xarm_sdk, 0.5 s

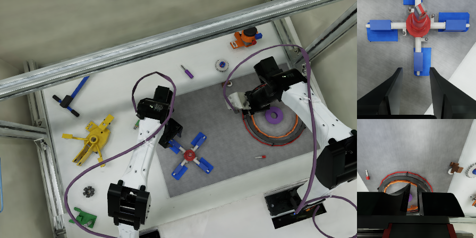R 361 -244 74, -3 39 -92, 100 0 -3, 18. L 330 61 71, -14 -7 -99, -55 84 2, 43. Camera 233 70 956, 18 -5 -98, -28 -96 0
right.set_servo_cartesian([361.4, -243.8, 74.2, -178.0, -22.7, 89.3])
right.set_gripper_position(180)
left.set_servo_cartesian([330.0, 61.2, 71.1, 179.0, -9.1, -146.5])
left.set_gripper_position(423)

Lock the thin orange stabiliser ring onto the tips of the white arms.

right.set_servo_cartesian([371.1, -316.0, 71.8, -178.6, -18.0, 76.8])
right.set_gripper_position(178)
left.set_servo_cartesian([330.1, 61.3, 71.0, 179.0, -9.1, -146.5])
left.set_gripper_position(420)
